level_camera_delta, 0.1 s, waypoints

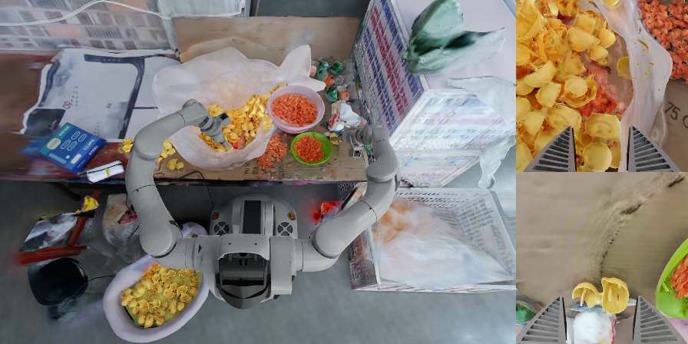R 443 1218 836, -10 84 54, -99 -7 -7, 87. L -174 1189 795, 22 95 22, 62 4 -78, 66. Camera 1268, 0 89 46, 100 0 0

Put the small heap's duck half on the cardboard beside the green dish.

R496523515500501498501 L500500500500500500499
